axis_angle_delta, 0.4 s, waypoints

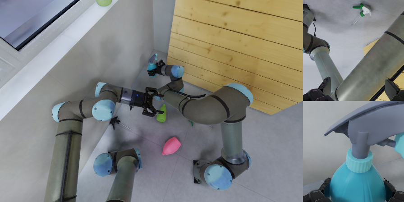R 723 107 152, 53 62 -58, 77 -64 1, 81. L 313 0 378, 2 -93 -37, 100 2 0, 87. Camera 59 15 965, 41 7 -91, 9 -99 -4

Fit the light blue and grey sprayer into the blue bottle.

right position: 1.9 4.3 -4.7; rotation: 0.52 -0.85 0.02 1.2; gripper: 4.2
left position: 0.0 0.0 0.0; gripper: 8.7
